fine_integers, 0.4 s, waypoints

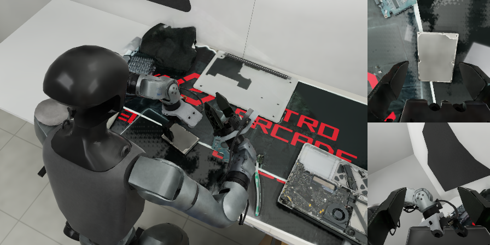R 296 -128 205, 33 75 58, 86 1 -51, 81. L 265 -47 45, -6 -27 -96, -98 20 0, 79. Camera -205 -305 864, 50 26 -82, 47 -88 0
29556,-12824,20523,-9961,-2410,-12090,8120,26542,-4701,4537,18349,-22582,2621,7914

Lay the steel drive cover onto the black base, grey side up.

29557,-12820,20536,-9963,-2423,-12085,8180,26733,-2341,6246,18192,-22591,2508,7974
